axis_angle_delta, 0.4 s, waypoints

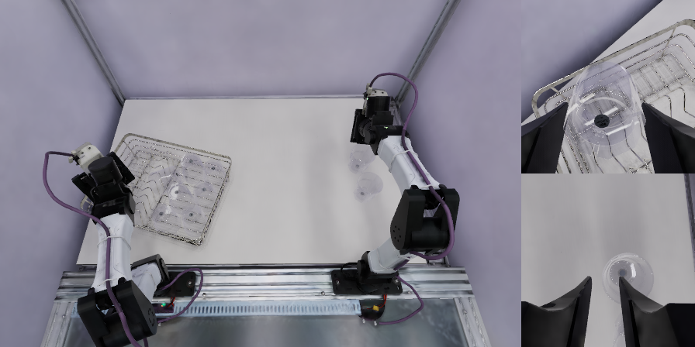R 426 -317 178, 73 -11 -67, -14 -99 1, 30. L 266 462 186, 65 65 -40, 71 -71 0, 74. Camera -177 5 960, 51 0 -86, -1 -100 -1

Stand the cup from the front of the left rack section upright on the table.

right position: 1.7 5.9 2.8; rotation: 0.89 -0.45 -0.08 20.6; gripper: 4.4
left position: -1.1 -2.7 9.4; rotation: 0.06 -0.98 -0.18 22.6; gripper: 3.2
